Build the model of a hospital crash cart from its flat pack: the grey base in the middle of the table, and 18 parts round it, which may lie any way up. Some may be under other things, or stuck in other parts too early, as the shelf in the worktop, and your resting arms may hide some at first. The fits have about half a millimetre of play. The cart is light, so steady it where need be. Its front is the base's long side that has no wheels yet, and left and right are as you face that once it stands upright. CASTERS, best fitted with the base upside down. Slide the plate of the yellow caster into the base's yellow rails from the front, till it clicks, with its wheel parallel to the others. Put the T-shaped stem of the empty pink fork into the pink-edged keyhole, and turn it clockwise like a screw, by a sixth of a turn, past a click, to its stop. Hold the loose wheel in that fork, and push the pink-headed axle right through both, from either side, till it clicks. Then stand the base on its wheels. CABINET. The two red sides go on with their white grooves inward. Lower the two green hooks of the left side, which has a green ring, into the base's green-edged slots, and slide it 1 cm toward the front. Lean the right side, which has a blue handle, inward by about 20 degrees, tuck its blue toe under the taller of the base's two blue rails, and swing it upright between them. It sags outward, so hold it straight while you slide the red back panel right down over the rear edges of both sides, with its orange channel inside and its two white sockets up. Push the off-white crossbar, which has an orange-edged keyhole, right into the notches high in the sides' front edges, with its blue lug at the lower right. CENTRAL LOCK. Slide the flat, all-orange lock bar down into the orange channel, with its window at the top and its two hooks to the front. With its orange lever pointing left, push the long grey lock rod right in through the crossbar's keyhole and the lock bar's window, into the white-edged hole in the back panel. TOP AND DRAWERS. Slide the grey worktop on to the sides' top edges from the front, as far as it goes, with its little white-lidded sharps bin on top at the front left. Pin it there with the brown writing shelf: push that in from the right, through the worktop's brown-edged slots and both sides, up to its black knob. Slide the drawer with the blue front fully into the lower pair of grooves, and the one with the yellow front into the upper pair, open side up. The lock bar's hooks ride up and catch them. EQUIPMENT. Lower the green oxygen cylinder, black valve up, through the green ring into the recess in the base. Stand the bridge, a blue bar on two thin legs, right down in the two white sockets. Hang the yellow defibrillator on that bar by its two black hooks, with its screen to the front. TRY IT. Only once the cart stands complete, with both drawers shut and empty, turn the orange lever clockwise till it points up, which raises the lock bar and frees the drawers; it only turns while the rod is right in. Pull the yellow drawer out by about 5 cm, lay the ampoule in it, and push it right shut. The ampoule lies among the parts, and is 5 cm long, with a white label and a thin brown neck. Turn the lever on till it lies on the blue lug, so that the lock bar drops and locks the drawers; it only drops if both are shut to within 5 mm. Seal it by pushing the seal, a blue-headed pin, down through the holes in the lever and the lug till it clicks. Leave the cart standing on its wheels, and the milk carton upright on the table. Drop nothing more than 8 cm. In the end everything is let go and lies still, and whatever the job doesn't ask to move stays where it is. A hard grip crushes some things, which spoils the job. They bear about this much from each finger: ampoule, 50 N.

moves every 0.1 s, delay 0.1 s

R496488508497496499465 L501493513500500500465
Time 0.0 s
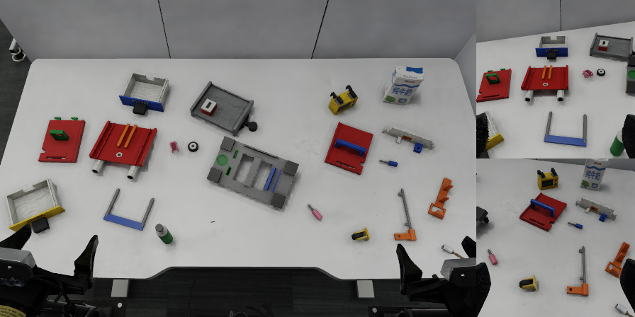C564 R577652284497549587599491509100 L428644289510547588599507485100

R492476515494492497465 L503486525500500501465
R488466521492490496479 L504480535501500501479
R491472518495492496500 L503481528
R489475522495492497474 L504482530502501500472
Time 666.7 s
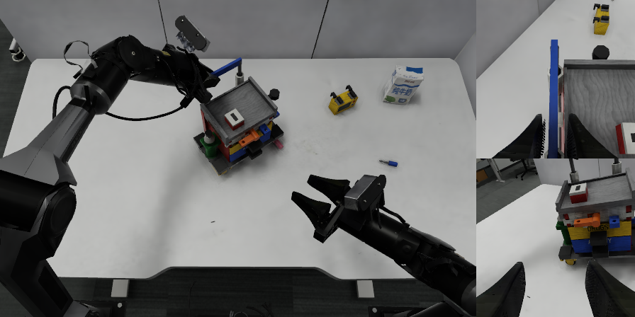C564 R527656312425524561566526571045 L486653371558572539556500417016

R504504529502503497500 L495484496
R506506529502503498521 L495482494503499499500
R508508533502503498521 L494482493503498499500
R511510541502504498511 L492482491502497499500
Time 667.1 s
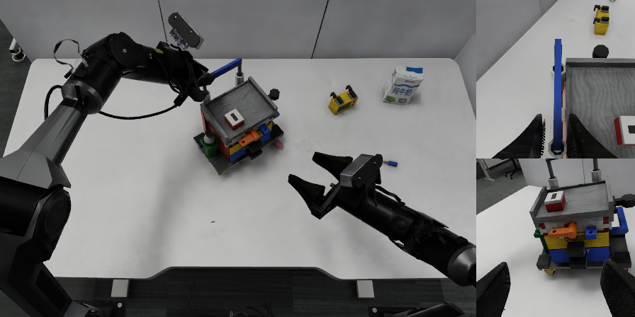C564 R529658324428526565570522568074 L484650370558571539556500417016

R514511543502505498500 L491484488502495499500
R516513541502505497500 L491485486502494499500
R518515540502505497500 L490485485503493499500
R520517539503505498500 L489484485505490498500
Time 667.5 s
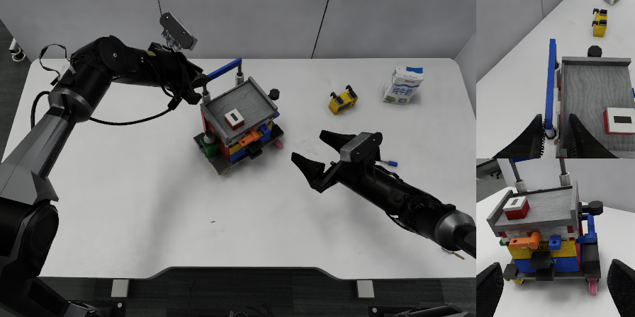C564 R532661336432527568573518565080 L482646366557571541558501419016

R521518538503505498500 L488483483506489498500
R522518537503505498500 L489483482506488497500
R524519535502505498500 L493486488505492498500
R526520533502505499500 L497490495503495498500
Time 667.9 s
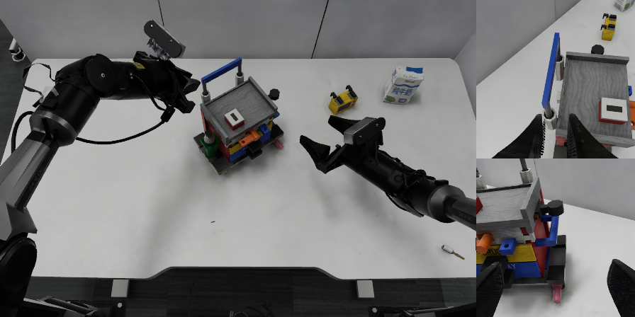C564 R540668350438528573578513561080 L477641360553568551567503426016

R527522532502505499500 L500494499502498499500
R527523529503505499500 L501495499
R528524528503505498500 L501495499
R530524527503505498500 L501496500
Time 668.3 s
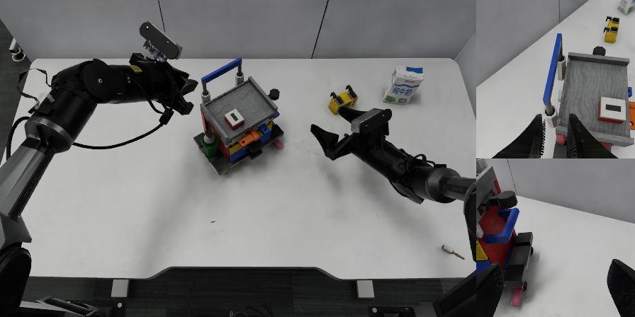C564 R548675360442528577581510557080 L476641359552567552568504427016

R531524525502505498500 L501496500
R532525523502506499500 L501497500
R532526521502506499500
R533528519503505499500
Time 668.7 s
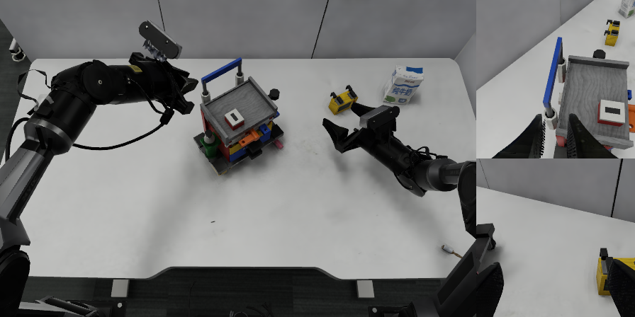C564 R558683368448528581585506553080 L477639359552566554569504428016

R532527517503505499500
R529525515503505499500
R523519511502504499500
R515515512501503500500
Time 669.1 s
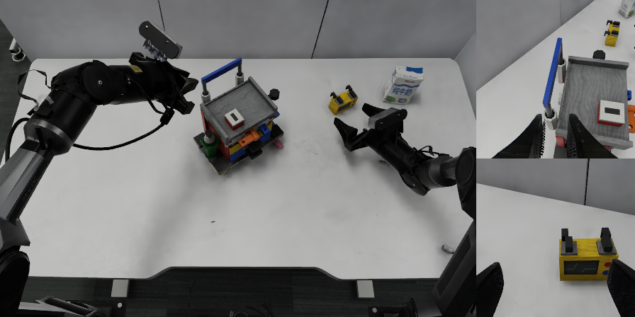C564 R566691373452527584587503549080 L477639359552566554569504428016

R508512513
R504511513501502501500
R503510511
R501509509
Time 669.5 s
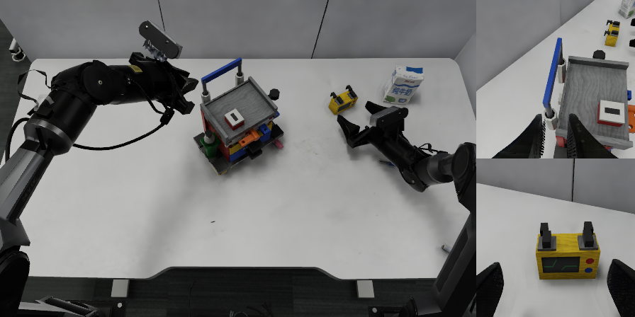C564 R570695377455526585588502547080 L477639359552566554569504428016

R500508507
R500508507500501500500
R500509506
R500510506
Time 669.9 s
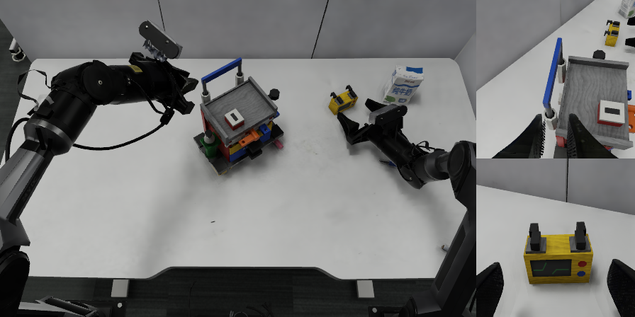C564 R571697381456525586589501545080 L477639359552566554569504428016

R500509503
R500507501
R500506500
R499505499
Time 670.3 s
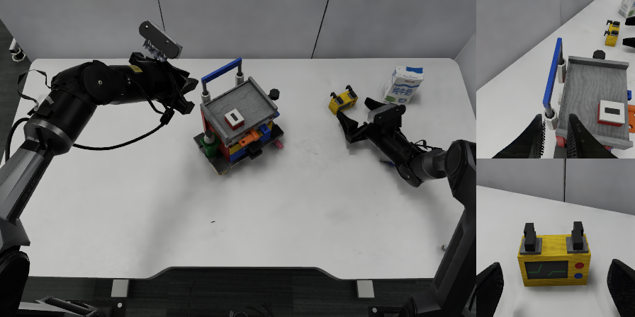C564 R571698382456525586589501545080 L477639359552566554569504428016

R499505499
R499506499
R500505499
R500504499
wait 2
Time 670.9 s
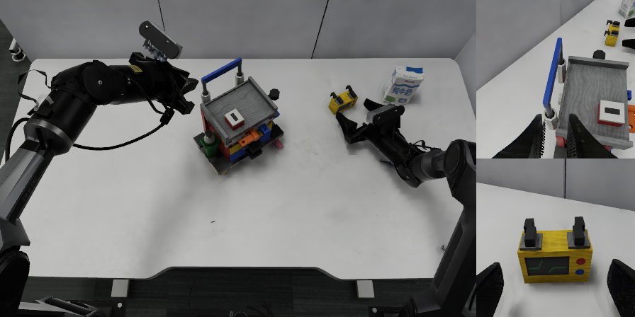C564 R571699382456526586589501545080 L477639359552566554569504428016

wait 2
R496502506
R493504512
R492504515
R495502511
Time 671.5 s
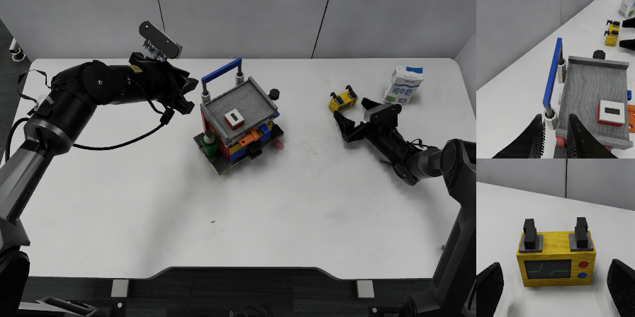C564 R570700384456526586589501545080 L477639359552566554569504428016

R496502509
R497502508
R497502509
R497501509
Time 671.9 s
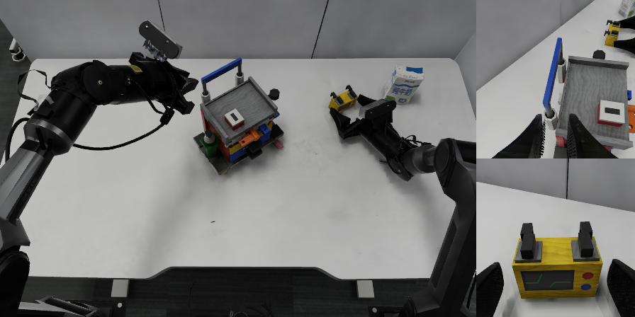C564 R568701387456526586589500545080 L477639359552566554569504428016

R496501509
R496501508
R497501506
R499500504
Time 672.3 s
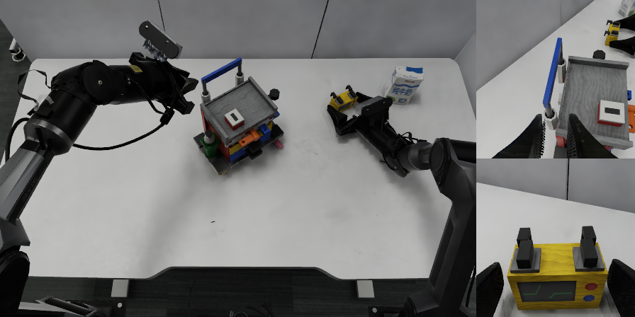C564 R567702389456526586589500545080 L477639359552566554569504428016

R500499503
R501499502
hold
hold
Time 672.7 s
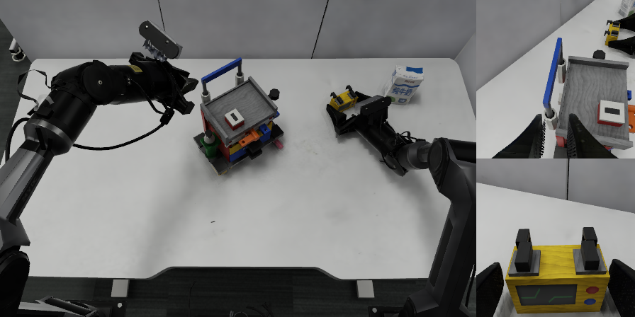C564 R566702390456526586589501545080 L477639359552566554569504428016

hold
R500499500500500500460
R500499500500500500460
R500500500500500500460
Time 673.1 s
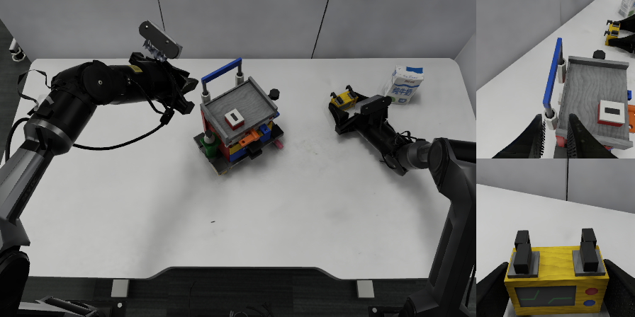C564 R567702390456526586589501545064 L477639359552566554569504428016

R500500500500500500460
R500500500500500500460
R500500500500500500460
hold
